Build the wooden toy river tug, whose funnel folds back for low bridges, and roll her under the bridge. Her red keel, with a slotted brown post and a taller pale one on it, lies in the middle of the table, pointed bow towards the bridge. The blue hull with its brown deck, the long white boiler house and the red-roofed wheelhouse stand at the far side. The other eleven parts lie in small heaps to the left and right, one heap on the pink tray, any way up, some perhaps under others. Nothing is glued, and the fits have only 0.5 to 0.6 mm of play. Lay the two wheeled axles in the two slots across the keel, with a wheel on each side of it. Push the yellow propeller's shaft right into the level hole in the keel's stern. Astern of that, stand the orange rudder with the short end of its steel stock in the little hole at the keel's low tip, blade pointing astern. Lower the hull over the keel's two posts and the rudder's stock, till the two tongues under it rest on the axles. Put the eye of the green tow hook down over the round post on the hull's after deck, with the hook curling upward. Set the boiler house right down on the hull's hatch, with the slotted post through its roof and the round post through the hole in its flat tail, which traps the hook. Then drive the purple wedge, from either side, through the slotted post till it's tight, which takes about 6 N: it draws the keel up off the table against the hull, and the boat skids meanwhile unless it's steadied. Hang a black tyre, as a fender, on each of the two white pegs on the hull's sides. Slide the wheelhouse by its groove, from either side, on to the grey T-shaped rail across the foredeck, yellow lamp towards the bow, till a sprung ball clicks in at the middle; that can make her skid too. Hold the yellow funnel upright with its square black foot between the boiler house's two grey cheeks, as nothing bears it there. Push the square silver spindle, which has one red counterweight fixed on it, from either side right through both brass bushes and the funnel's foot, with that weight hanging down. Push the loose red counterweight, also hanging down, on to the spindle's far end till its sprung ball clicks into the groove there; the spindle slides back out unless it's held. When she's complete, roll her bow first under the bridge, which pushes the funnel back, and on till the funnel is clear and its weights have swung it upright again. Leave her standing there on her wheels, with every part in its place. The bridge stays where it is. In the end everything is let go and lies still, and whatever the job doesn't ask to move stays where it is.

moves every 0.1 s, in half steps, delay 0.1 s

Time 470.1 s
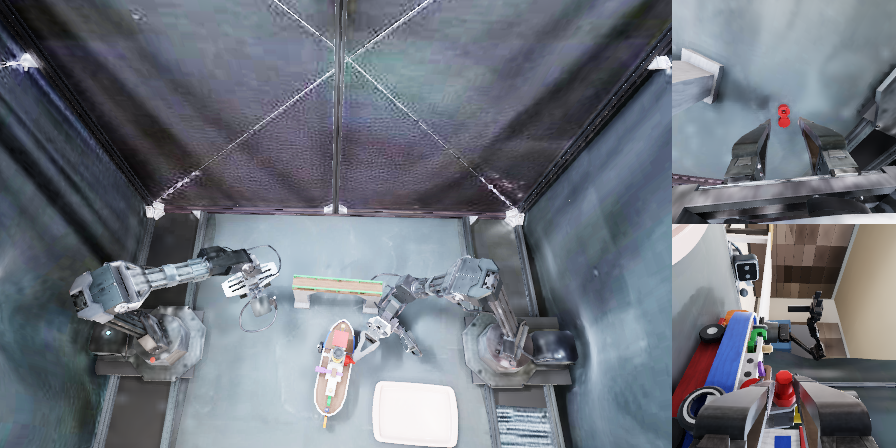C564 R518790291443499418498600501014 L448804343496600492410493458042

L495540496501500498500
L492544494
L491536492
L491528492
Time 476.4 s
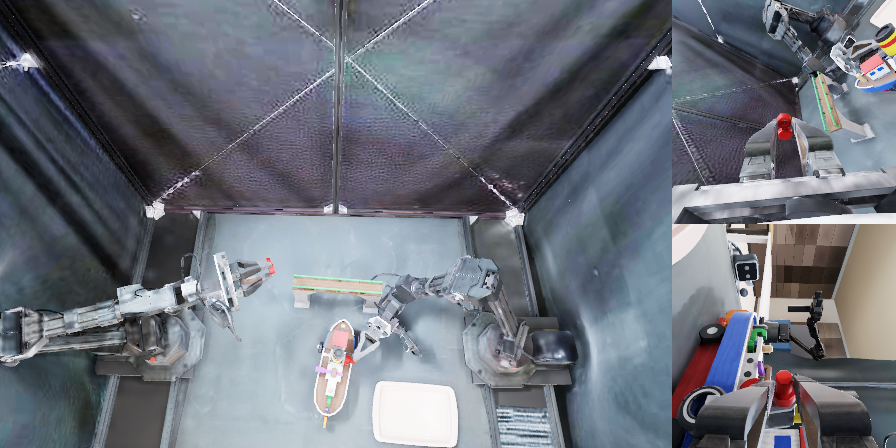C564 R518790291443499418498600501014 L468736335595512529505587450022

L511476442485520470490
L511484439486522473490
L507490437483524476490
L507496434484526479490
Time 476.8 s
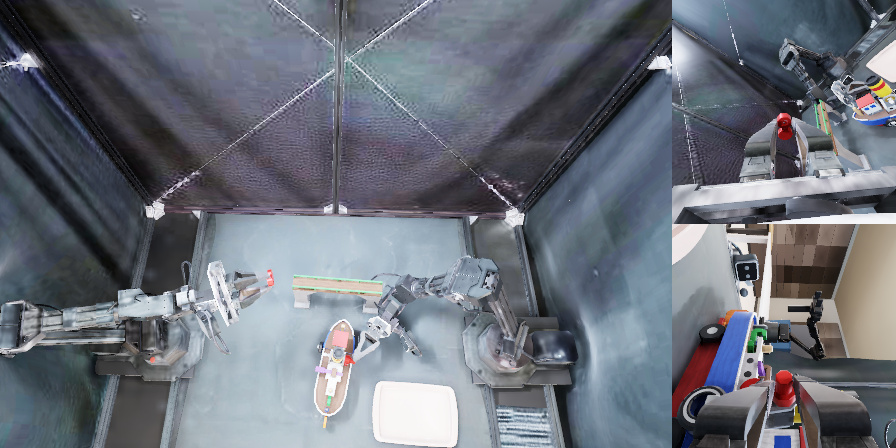C564 R518790291443499418498600501014 L468729325598494518515581443022

L509508435481528482490
L510516436481528485490
L513532436479528491490
L514542434477530494490
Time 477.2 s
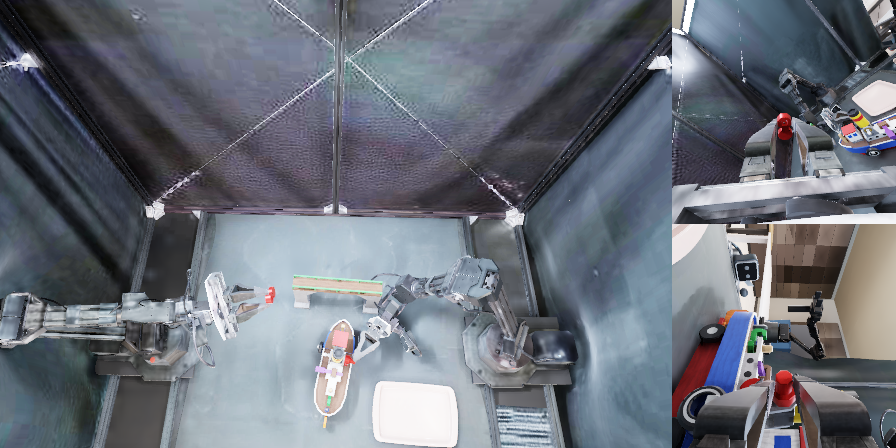C564 R518790291443499418498600501014 L469728315598482503515571432022

L518560440474528500490
L520570447473526504490
L524582455476524511490
L524588460475522515490
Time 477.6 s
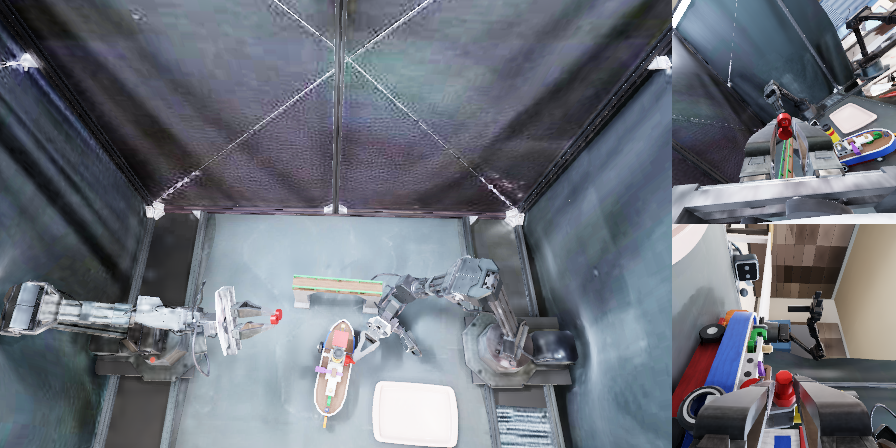C564 R518790291443499418498600501014 L472736305597480490504559420022

L517572473482516513490
L516574474483514515490
L520582475481514518490
L514564480486510514490
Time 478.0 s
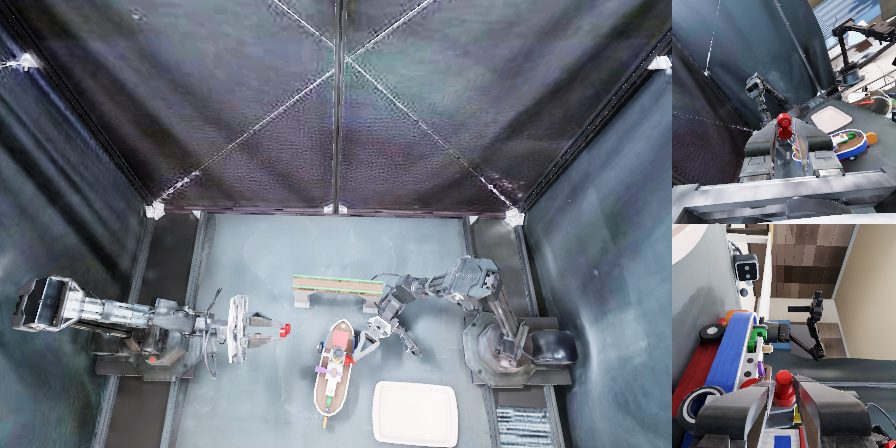C564 R518790291443499418498600501014 L476747301597485483493549413022

L514566483485508516490
L520578485481508518490
L513564487486506514490
L513564487484506513490
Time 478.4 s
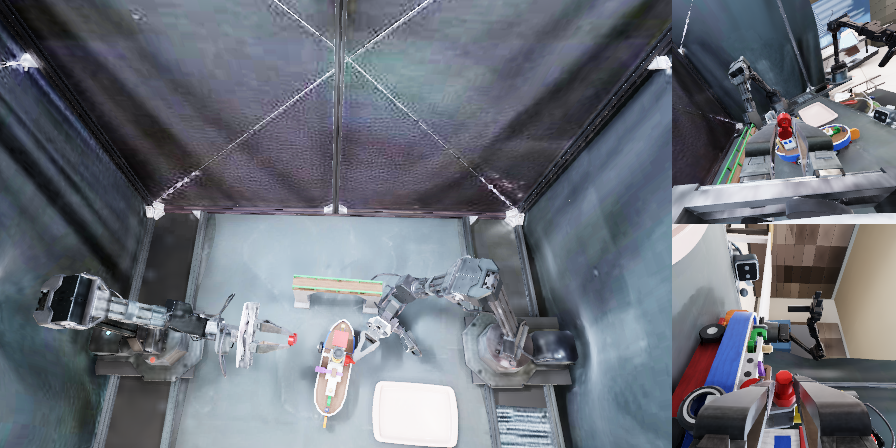C564 R518790291443499418498600501014 L479757300598491480486540409022

L516574487482506516490
L513556490486506511490
L518552491484506510490
L525560495480504509490
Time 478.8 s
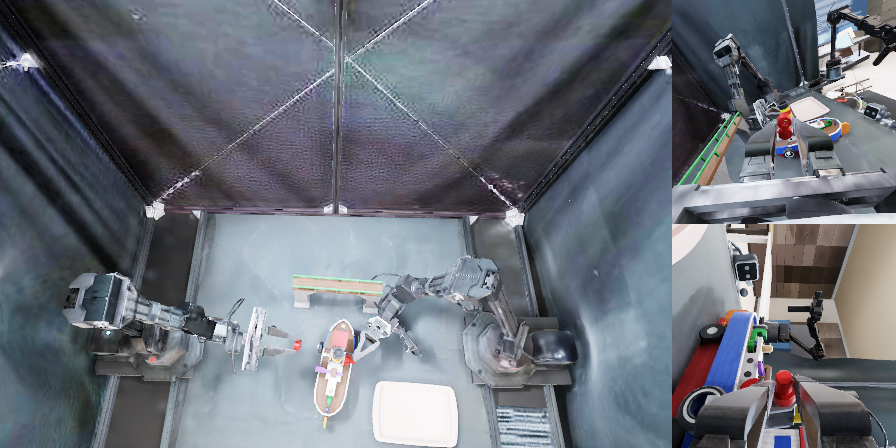C564 R518790291443499418498600501014 L482768298598497478480528406022

L531570497476504511490
L530566501477502510490
L522544505485500506490
L516538505487500503490
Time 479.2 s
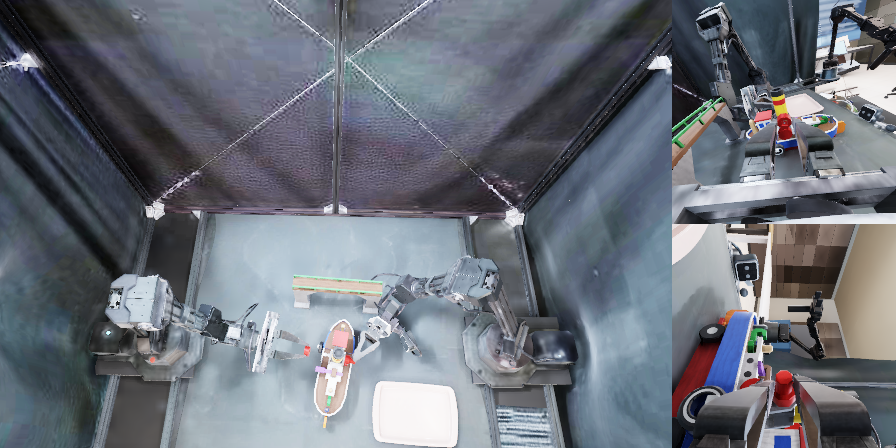C564 R518790291443499418498600501014 L488779297597500476476514404022

L513536503487502503490
L510536503489500504490
L507530503489500504490
L505524504493500502490
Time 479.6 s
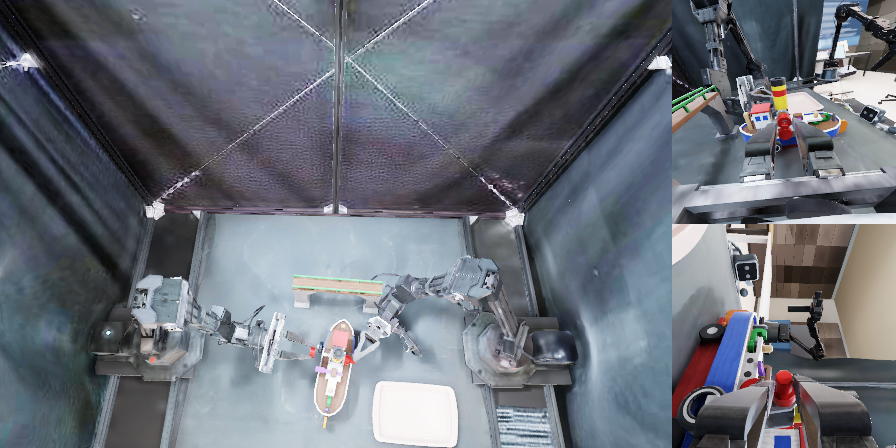C564 R518790291443499418498600501014 L491785298597500475475507403022

L506516502
L509512502496500502490
L510510500
L508512499
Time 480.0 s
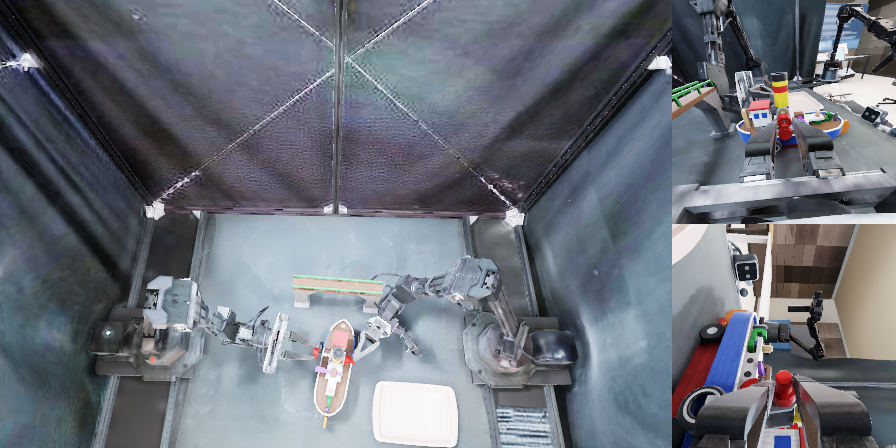C564 R518790291443499418498600501014 L493787298597500475475504403022

L510514498
L506512499
L498508499
L496506499
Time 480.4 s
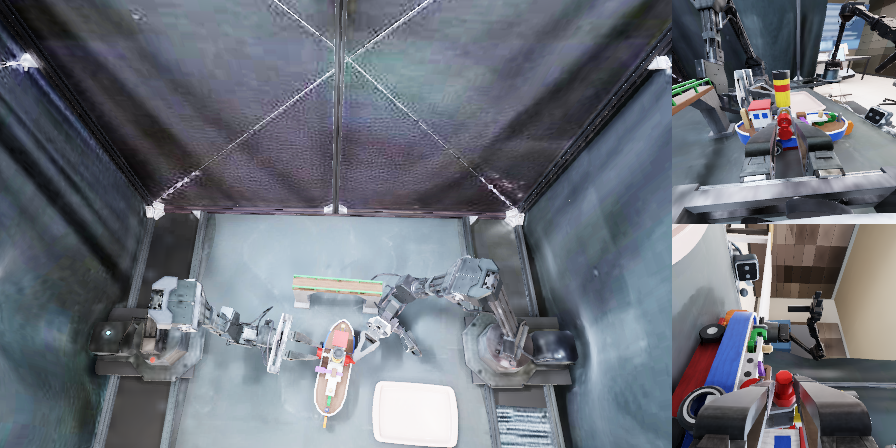C564 R518790291443499418498600501014 L495788298597500475475504403022

L496506499
L496506499
L494506498
L496504499
L496502499
L496504499
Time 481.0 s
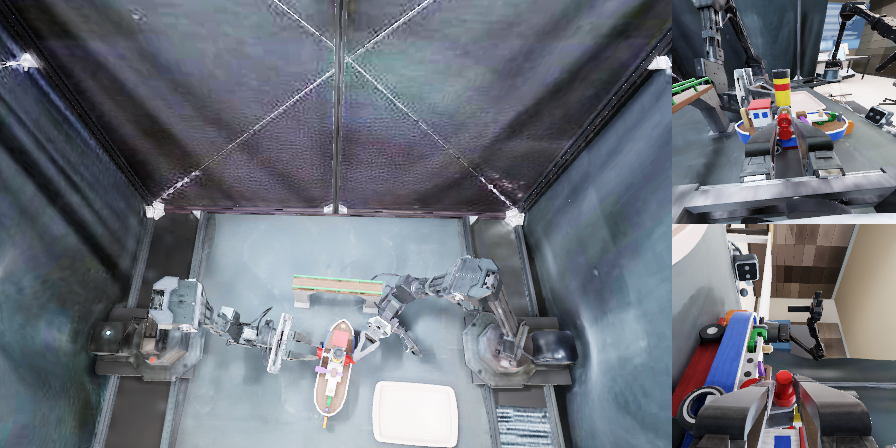C564 R518790291443499418498600501014 L495788298597500475475503403022

L496504499
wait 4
R497500500 L497500497499500502490
R497500500 L495502496
L498498496
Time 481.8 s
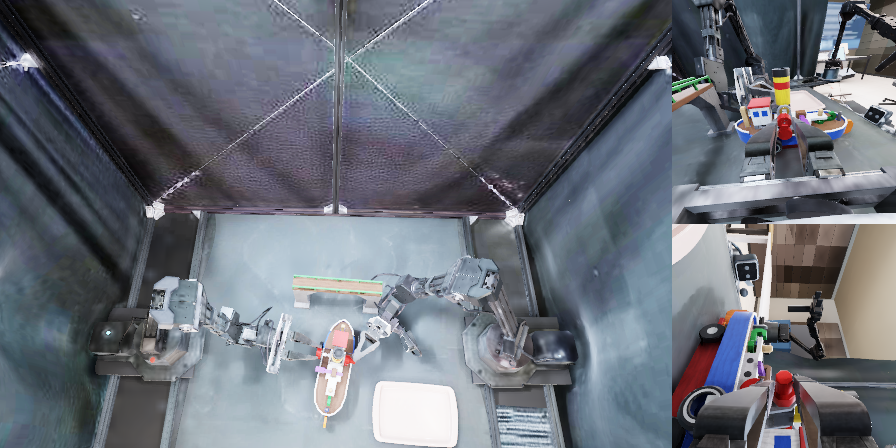C564 R518790291443499418498600501014 L495789298597500475475503403022

hold
L500496497
hold
L505496497
L510496498
L511498496
